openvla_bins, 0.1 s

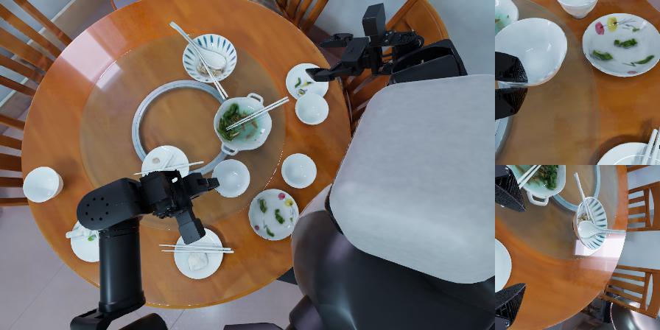R 193 -327 708, -70 -29 65, 48 -86 14, 92. L -103 64 736, 35 3 94, -85 43 31, 5. Camera 855, 0 -18 -98

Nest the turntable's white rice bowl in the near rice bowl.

128 128 128 128 128 128 255 136 126 126 128 129 132 0
